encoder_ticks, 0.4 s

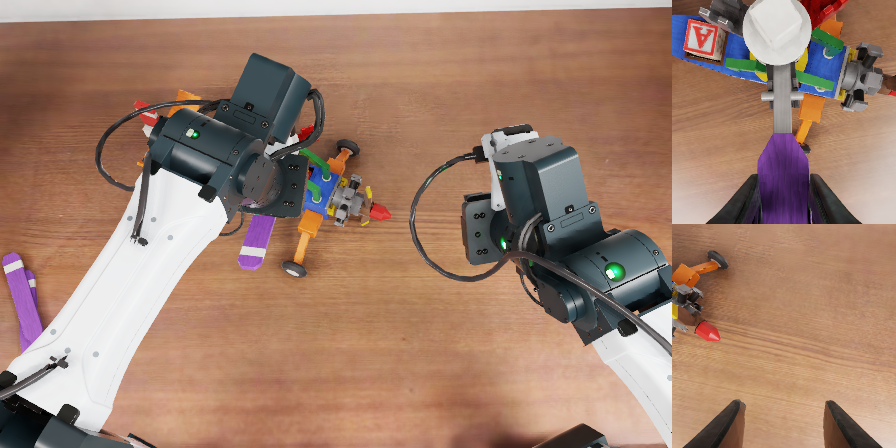R joints 22 66 65 -51 8 11, 292 -154 245, 60 10 -79, 15 -99 -1, 39. L joints -28 94 92 -69 -6 -16, 329 94 228, 32 -7 -94, -18 -98 1, 25. Camera 24 20 904, 36 0 -93, -3 -100 -1
2302,2804,2785,1462,2142,2174,39,1731,3113,3090,1261,1985,1862,25

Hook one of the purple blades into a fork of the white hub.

2302,2804,2785,1462,2142,2174,40,1718,3055,2996,1345,1957,1853,0
